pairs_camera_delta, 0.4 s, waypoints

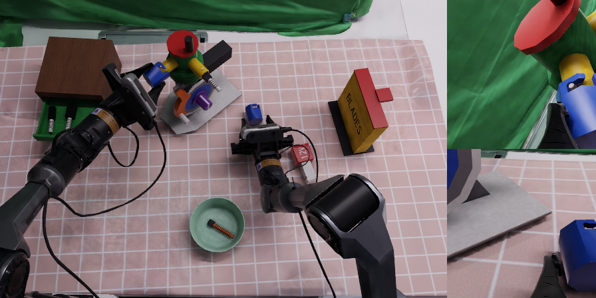R 78 -64 977, -15 -75 65, 99 -14 8, 56. L -142 -144 810, 53 -66 53, 47 75 47, 35. Camera 912, 1 -37 -93

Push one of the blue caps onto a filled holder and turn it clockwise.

R: position x=-2 y=-16 z=+18 rotation rx=-0.9 ry=+0.8 rz=-0.9 grip=+1 | L: position x=+0 y=+0 z=+0 grip=-35
